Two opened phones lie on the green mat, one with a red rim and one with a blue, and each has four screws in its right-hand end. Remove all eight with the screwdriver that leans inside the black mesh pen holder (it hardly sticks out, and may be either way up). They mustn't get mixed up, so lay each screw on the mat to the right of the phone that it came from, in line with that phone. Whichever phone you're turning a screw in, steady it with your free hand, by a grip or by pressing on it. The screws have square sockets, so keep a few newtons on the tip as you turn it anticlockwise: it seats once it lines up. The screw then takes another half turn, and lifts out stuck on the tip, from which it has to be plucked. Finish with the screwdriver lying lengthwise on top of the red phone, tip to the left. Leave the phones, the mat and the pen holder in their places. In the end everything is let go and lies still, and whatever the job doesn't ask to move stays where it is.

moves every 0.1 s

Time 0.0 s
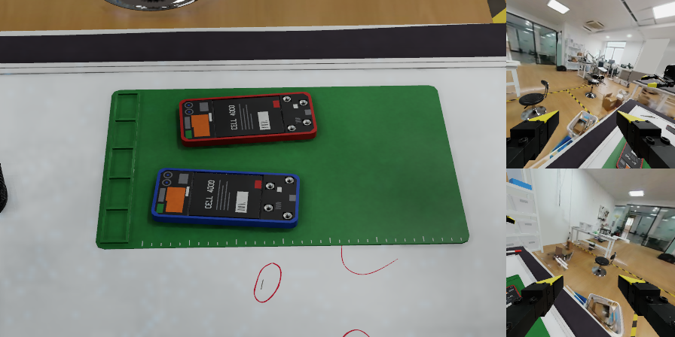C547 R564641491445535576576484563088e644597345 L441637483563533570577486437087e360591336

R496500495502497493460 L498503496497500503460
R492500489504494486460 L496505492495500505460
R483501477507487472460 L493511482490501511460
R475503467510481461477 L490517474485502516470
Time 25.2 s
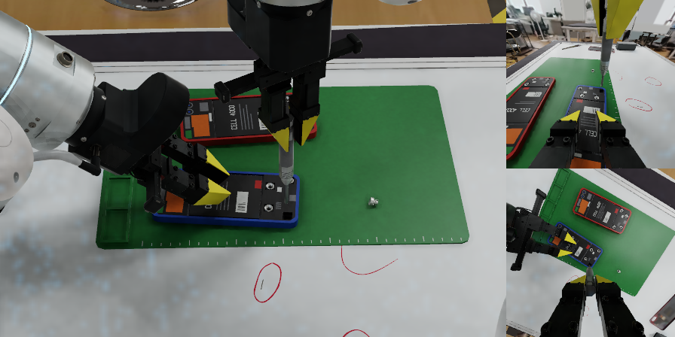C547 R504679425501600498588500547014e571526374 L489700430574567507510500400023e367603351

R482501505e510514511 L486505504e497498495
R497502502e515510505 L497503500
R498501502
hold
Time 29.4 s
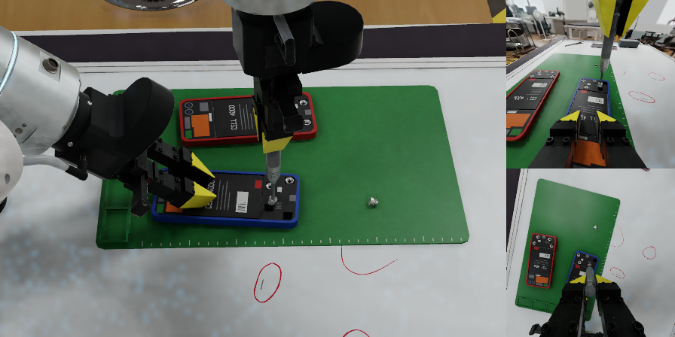C547 R503681426502600501522500402014e606560380 L487702431574567508511500401024e367604351

R512489501499524504490 L506483500
R527495502497540506490e521490479 L522485499
R534500503497552507490e525490475 L535491499
R543505502494555505490 L546495495
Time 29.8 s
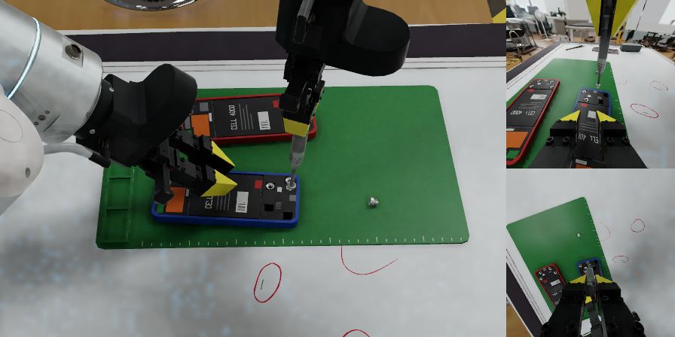C547 R512678428492600499458496409014e614557373 L495698432574567509512500401024e370602356

R540505500492555506490 L548498494
R539504501491555506490 L548500493
R540505501489554506490 L547501494
R536507501489549505490 L546501495
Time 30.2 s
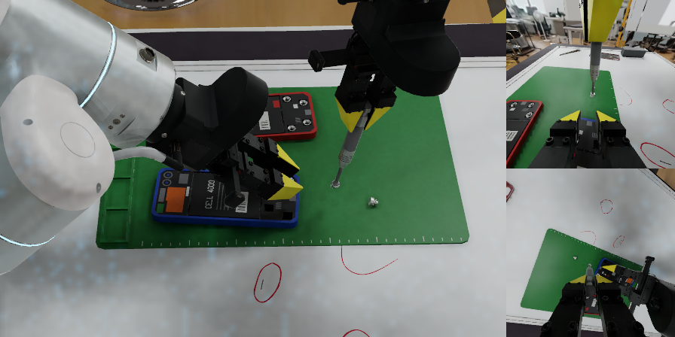C547 R526679429480598496407480470014e623557364 L512698430574567509512500401024e379604367

R533509500490543504490 L545501495
R521511499494524503490 L539505496
R511513498497508501490 L532510497
R502507499e496498503 L522513500
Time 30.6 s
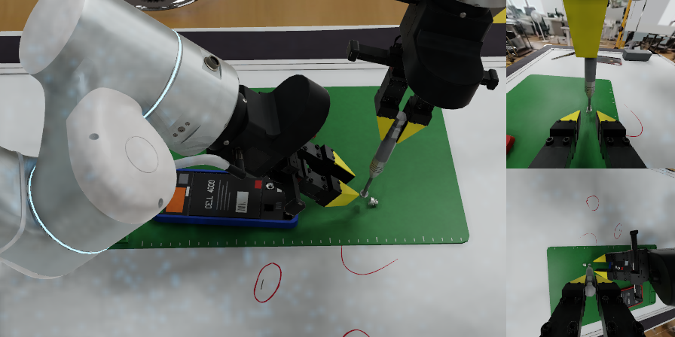C547 R533683429476597495403476502014e627558360 L526701429574566508511500401024e389607376

R499502500e496496503 L517514501
L509509501
L504503500
hold
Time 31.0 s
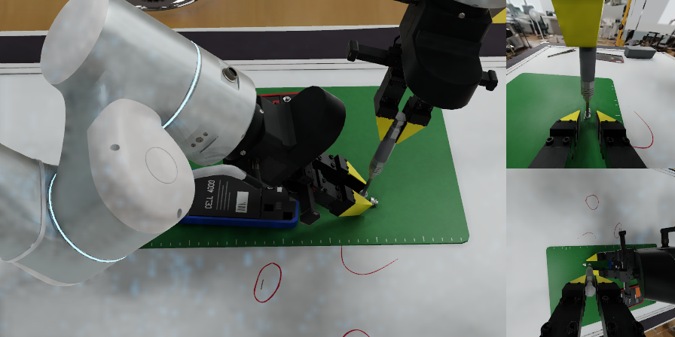C547 R533684429476597495403476503014e626557360 L529704429574567508510500401024e392610379

L502498501
L502498501
L501498501
L501499500
hold
Le502496502
Le502496502
L501500496
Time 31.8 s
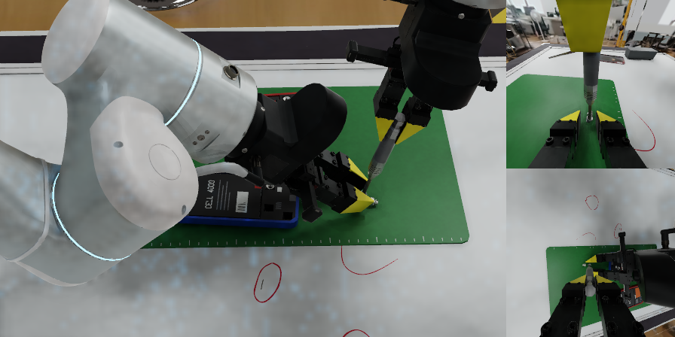C547 R533684429476597495403476502014e626557360 L530703430574567508511500401024e393609379

hold
hold
hold
hold
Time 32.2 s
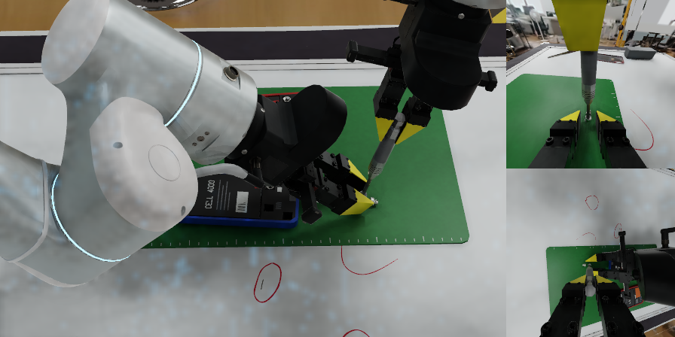C547 R533684429476597495403476502014e626557360 L529703429574567508511500401024e393609379

hold
L500499500500500500477
L501498500500500500477
L501497500500500500490
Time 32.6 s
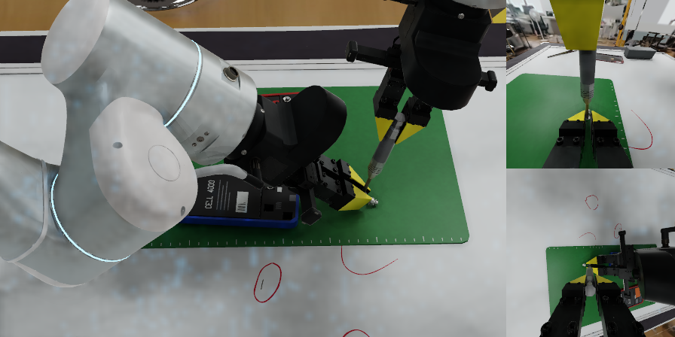C547 R533684429476597495403476502014e626557360 L529703429574567508510500401009e393608380

L501497500500500500493
R501498500 L502498500500500500493
R502496501 L502498501500500500493
R503490501500503500490 L502499501
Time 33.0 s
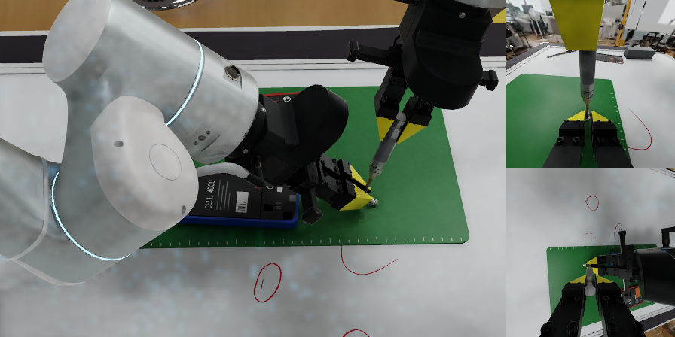C547 R533683429476597495403476503014e625556360 L530703429574567508510500401009e393608380

R504484501499506500490 L501501501
R503485502494525499490 L500504500
R501489503490543499490 L500505501
R499494501489549499490 L499504501500500500517
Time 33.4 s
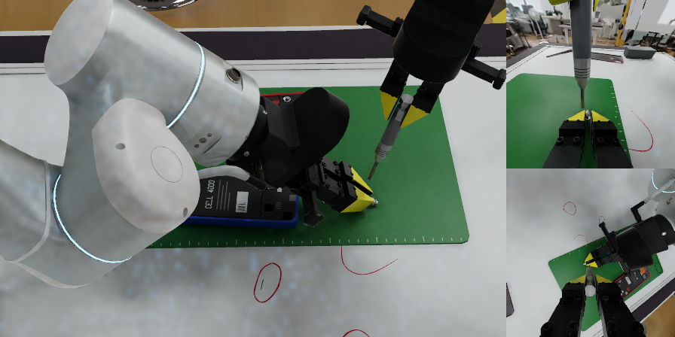C547 R534678430475597497416480550014e623549358 L530704429574567507510500401010e393608380

R500497499487552498490 L499503501500500500517
R500499497486552498490 L495496501500500500512
R499499498487552499490 L489490500
R496500497487552498490 L476483501
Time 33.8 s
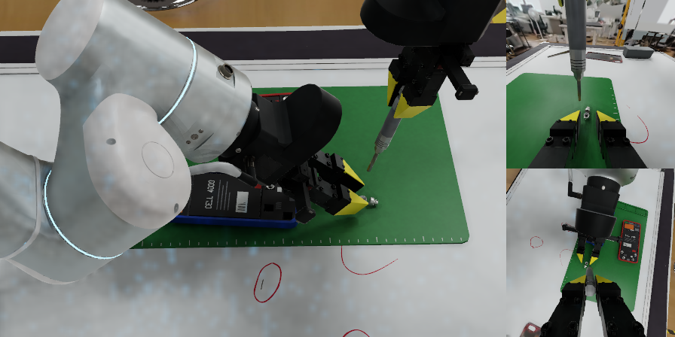C547 R534676431474597499481497598014e612539360 L527702429574567507509500400024e390606377

R492500496486551497490e460471510 L466480501
R468502499489548493490 L448486505
R446504501492546488490 L436492507
R428506499494542487490 L429498509
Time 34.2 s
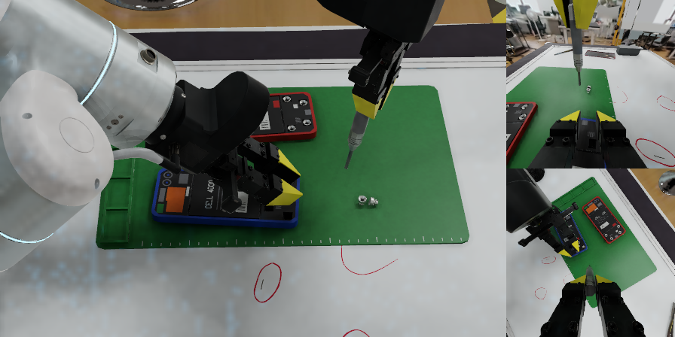C547 R523677433486599501558508581014e587527368 L507699429574567506508500400024e377602365

R423505501496542487490e427497527 L429499510500497499500
R441506502499527491490e469512522 L447503508
R457502513503512497490 L463508507500497500500
R482501511502507498490 L483507504
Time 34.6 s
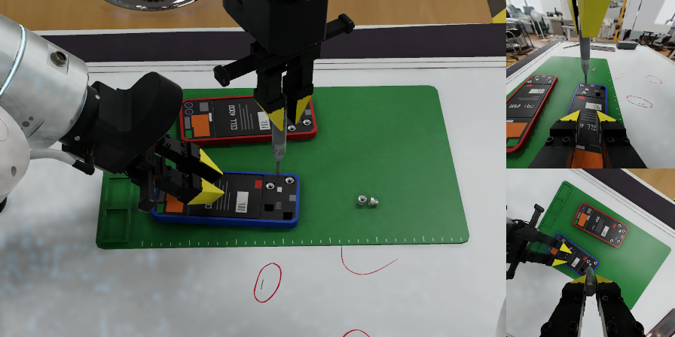C547 R504680433499600501585500553014e570528376 L488700431574567507510500400024e368601352

R492500504e512511507 L493504503
R497498503e516508504 L499501501
R497497506
R500499504
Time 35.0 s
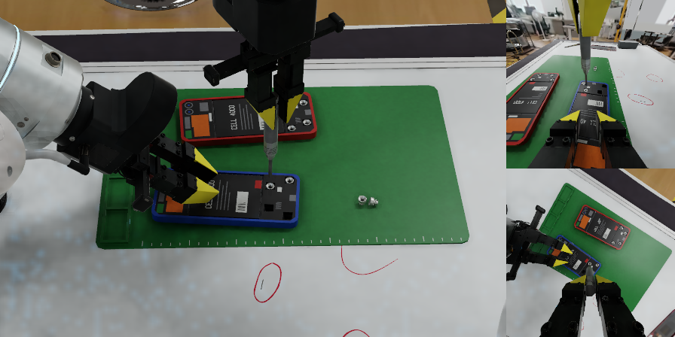C547 R502680433499600501585500553014e572531378 L488701431574567508510500400024e367602352

hold
hold
hold
hold
